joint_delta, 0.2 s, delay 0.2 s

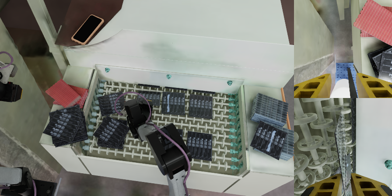R joints 36 113 56 16 37 -66, 434 -117 180, 85 -12 -51, 51 -4 86, 11. L joints 14 77 97 -83 6 12, 273 361 418, 44 1 -90, 0 -100 -1, 29. Camera -147 -201 1213, 51 8 -86, 15 -99 0

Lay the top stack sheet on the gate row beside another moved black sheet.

R518494470441535514512 L500500500500500500501
